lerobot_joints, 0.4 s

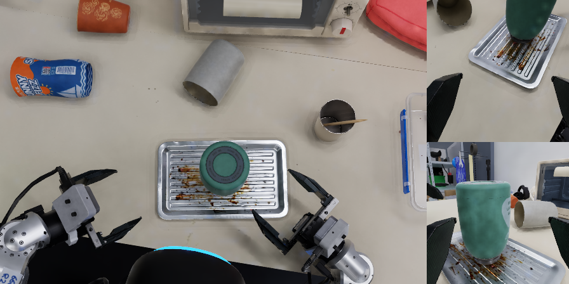R joints 3 -21 -5 -2 37 -19 65, 229 -98 96, 52 81 25, 84 -54 0, 81. L joints 24 42 26 -44 -35 27 -42, 189 136 88, 57 -72 -40, -79 -62 -1, 81. Camera 86 -23 940, 24 4 -97, 16 -99 0
{"right_j1.pos": 2.7, "right_j2.pos": -21.4, "right_j3.pos": -4.5, "right_j4.pos": -2.1, "right_j5.pos": 36.7, "right_j6.pos": -18.6, "right_j7.pos": 64.7, "right_grip.pos": 99, "left_j1.pos": 23.8, "left_j2.pos": 42.4, "left_j3.pos": 25.8, "left_j4.pos": -44.4, "left_j5.pos": -34.6, "left_j6.pos": 26.9, "left_j7.pos": -41.7, "left_grip.pos": 99}

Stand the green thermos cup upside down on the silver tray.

{"right_j1.pos": 3.1, "right_j2.pos": -22.4, "right_j3.pos": -5.3, "right_j4.pos": -1.8, "right_j5.pos": 37.3, "right_j6.pos": -18.0, "right_j7.pos": 65.0, "right_grip.pos": 100, "left_j1.pos": 23.8, "left_j2.pos": 42.4, "left_j3.pos": 25.8, "left_j4.pos": -44.4, "left_j5.pos": -34.6, "left_j6.pos": 26.9, "left_j7.pos": -41.7, "left_grip.pos": 100}
